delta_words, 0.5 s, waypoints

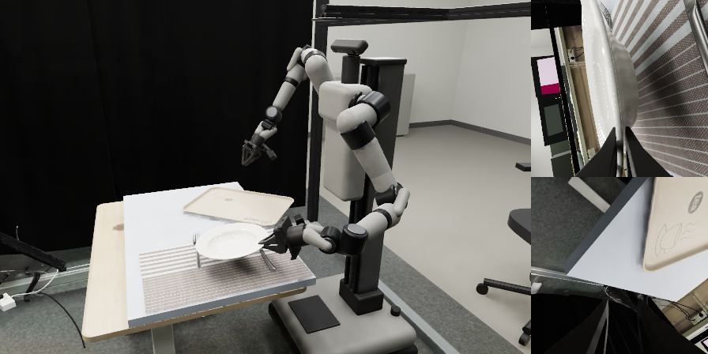R -89 517 1595, -49 84 -23, -34 -43 -84, 24. L -7 538 933, -86 39 32, 37 92 -12, 6. Camera 627, 0 34 94, 100 0 0

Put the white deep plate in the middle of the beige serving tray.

R right 0 open 1 L left 31 up 9 away 190 cw 25 tipleft 1 close 6
